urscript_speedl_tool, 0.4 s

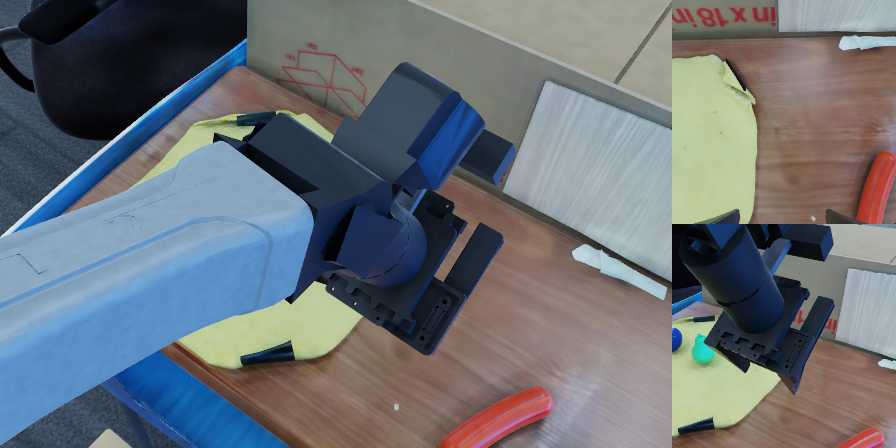R 41 500 287, 31 85 41, 79 0 -61, 74. Camera 591, 0 80 60, 100 0 0

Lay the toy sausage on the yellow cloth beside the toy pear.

speedl(in_tool([-0.041, 0.186, -0.003, -0.36, -0.10, 0.62]), a=5)
rq_move(0)
